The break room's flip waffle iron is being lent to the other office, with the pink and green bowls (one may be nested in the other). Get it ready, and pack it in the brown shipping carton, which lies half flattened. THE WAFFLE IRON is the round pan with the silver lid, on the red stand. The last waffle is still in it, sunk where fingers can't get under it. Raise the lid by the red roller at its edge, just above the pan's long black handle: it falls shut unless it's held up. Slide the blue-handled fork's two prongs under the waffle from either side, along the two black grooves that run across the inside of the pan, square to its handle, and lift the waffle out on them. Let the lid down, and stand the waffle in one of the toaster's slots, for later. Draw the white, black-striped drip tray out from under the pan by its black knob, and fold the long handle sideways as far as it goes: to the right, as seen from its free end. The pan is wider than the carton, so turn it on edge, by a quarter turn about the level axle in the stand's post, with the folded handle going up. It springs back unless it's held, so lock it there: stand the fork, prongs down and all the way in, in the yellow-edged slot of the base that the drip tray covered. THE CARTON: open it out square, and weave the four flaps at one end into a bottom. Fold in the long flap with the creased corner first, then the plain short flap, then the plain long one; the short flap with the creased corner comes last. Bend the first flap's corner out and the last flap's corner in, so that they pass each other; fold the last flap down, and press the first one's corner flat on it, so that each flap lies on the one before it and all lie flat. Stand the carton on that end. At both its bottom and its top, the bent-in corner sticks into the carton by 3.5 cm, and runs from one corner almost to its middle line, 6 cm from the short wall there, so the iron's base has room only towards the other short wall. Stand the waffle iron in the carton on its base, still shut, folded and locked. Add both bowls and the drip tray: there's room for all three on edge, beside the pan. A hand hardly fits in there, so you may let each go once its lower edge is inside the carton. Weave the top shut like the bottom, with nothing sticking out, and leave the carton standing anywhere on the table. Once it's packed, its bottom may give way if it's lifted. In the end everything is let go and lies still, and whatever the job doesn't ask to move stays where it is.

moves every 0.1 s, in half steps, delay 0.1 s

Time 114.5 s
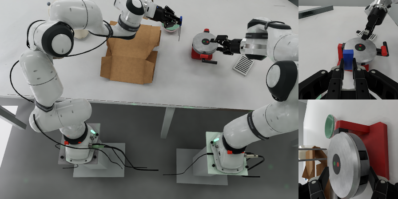C566 R591761452430554547555582488072e619651332 L543735467591542502502500400018e412670384

R494468490
R493474488
R493478488
R493480486
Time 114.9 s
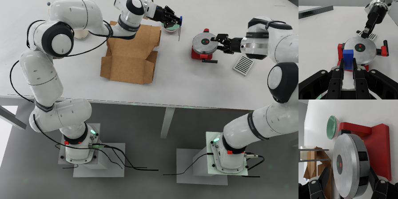C566 R590760452430553548555583489072e620651331 L543735467591542502502500400018e412670384

R493480486
R493480486
R493480486500496498460
R493480486500496498460
R495480488500498500460
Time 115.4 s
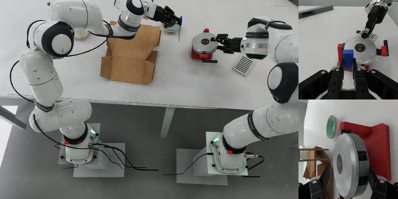C566 R590759452430554547556582489062e620651331 L543735467591542502502500400018e412670384

R496482490500498500460
R497486488500498500463
R499490488500498500469
R499490488500498500469
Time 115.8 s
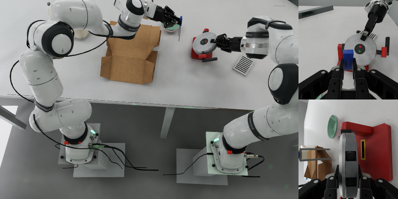C566 R590758452430553547556582489031e620651330 L543735467591542502502500400018e412670384

R499490488500498500469
R499490488
R499490488
R499490488
R499490490
R500490492
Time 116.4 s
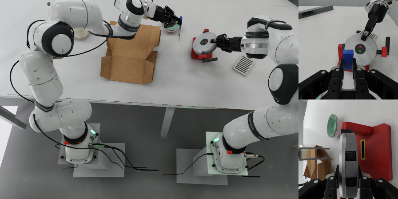C566 R590758451430554546556582489031e620650330 L543735467591542502502500400018e412670384

R500490494
R500490496
R500490496
R498476498500502496490
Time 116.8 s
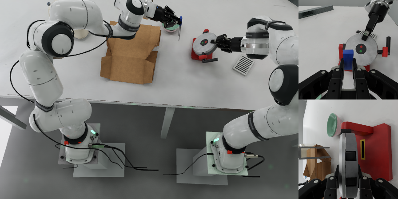C566 R590758451430554546557582489031e620650329 L543735467591542502502500400018e412670384

R494462500499500490490
R488454505497502474490
R482448509496502464490
R477446513498502458490
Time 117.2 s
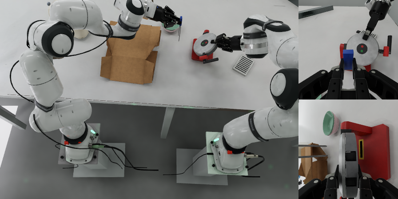C566 R590757450435563543565575487031e620650326 L543735467591542502502500400018e412670384

R475448515500500456490
R477454517500500456490
R479460519500502456490
R481464523498502456490
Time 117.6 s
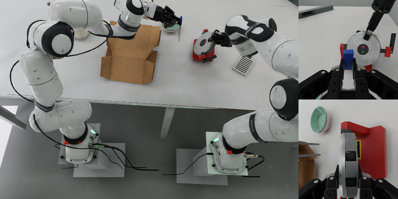C566 R586753450454579539582555485031e618650320 L543735467591542502502500400018e412670384

R479466525500500454490
R476466531500500454490
R474466533498500454490
R472468535498498456490 L514510509500514502490
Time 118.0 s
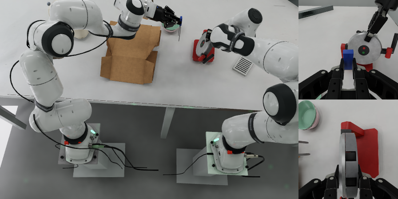C566 R584752449477590537594531484031e613650318 L543735467591542502502500400018e412670384

R472472539496498454490 L529518519500528502490
R470482544494496454490 L549526524500530502490
R466490548494496458490 L568530529498524498490
R468494550495496472490 L567532523496516494490
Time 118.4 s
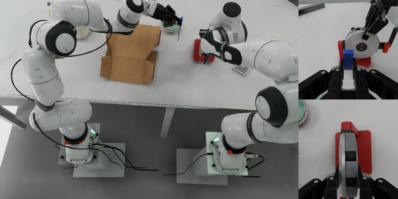C566 R581750448502594534598504483031e607650318 L545736467589545492490502401018e414672387

R474500549497496486490 L567532515496510494490
R482502547498496494490 L559528511496506494490
R490502543 L553522509
R490498539 L538516508
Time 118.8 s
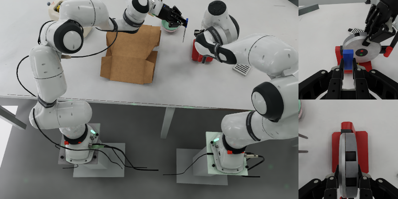C566 R579751450512594532598494483031e605650323 L552740468589544487484502401018e418678393

R488496535 L534516508
R486494535 L531516510
R486496533 L533518510
R486498533 L535520512
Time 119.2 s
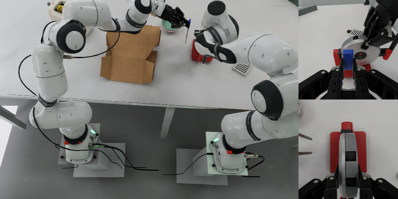C566 R579752450512594532598493483031e605650324 L555740467589543485483501401018e420680394

R486500533 L537522512
R486502533 L537522514
R484500533 L531522516
R484500533 L525518517
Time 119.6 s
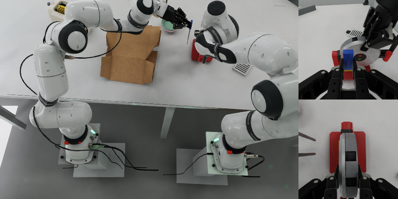C566 R579752451513594532598492483031e605650324 L558741466589543484482501402018e421681395

R482498533 L519518517
R482498533 L517516517
R482498533 L517516517
R482498533 L517516517
R482498533 L517516515
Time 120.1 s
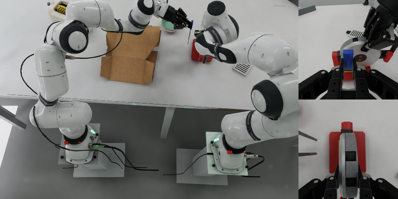C566 R579752451513594532598492483031e605650325 L559741467589543484482501402018e422682395

R484498531 L517516515
R487500525 L517516515
R493500516 L517516515
R498500508 L517516515
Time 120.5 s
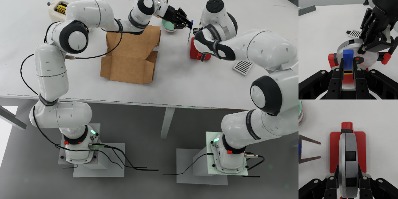C566 R577752454511594532598493484031e605650328 L559741467589543484482501402018e422682395

L517514513
R504498496 L512510509
R504496494 L508504506
R504496494 L502498504
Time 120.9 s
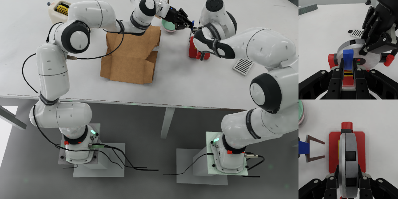C566 R577753455511594532599494484031e605650330 L561744468589543486484500401018e423684397

R504496494 L498494502
R504496494 L498494500
R504496494 L498494498
R504496494 L498496496
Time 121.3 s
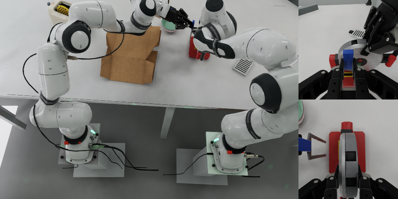C566 R577753455511594532599494484031e605650330 L561744469590542486484500401018e423685397

R504496494 L498496496
R502496496502498504490 L508498494
R502496500503498510490 L520500491
R502498498503500510490 L531502488
R504498496500500508490 L537504488
R502498492500502506490 L538504490
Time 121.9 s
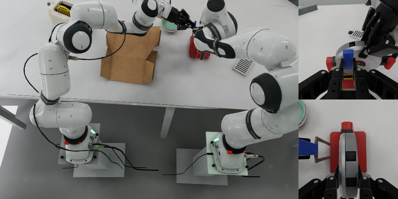C566 R577752456509594533599495485031e605650330 L564744468589542486484500401018e425686398

R499498490500502506490 L532504494500502500490
R499498490500502506490 L524502497
R499498490500502506490 L518502501
R499498490500502506490 L514502501
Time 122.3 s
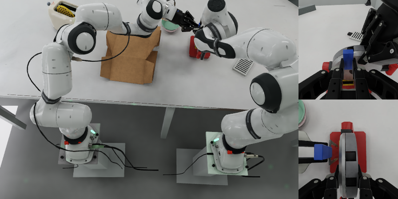C566 R577752456509594533599496485031e605650330 L570745466589542485483500401018e428688398

R499498490500502506490 L510502499
R499498490 L506502500
R499498490 L504504500
R500496492 L502504500
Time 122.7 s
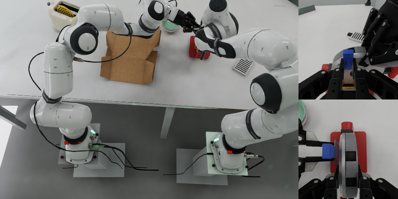C566 R577752456507594533599498484031e606650329 L572746466589542485483500401018e430690399

R500496494 L502506500
R498498496
hold
L498496500
